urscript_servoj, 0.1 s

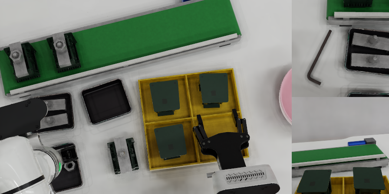R joints -4 120 -172 -70 -72 69 121, 307 -138 55, 89 -6 -46, -6 -100 1, 61. L joints -47 -89 156 92 -44 -62 -83, 310 177 41, 21 1 -98, 5 -100 0, 19. Camera 166 35 950, 23 -5 -97, -22 -97 0
servoj([-0.0671, 2.1028, -2.9947, -1.2253, -1.2622, 1.2092, 2.1062]) # right
rq_move(3) # right
servoj([-0.8132, -1.5593, 2.7197, 1.6018, -0.7618, -1.0802, -1.4493]) # left
rq_move(175) # left

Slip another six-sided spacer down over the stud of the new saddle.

rq_move(0) # right
servoj([-0.8830, -1.5416, 2.6751, 1.7682, -0.7904, -1.2310, -1.5538]) # left
rq_move(255) # left
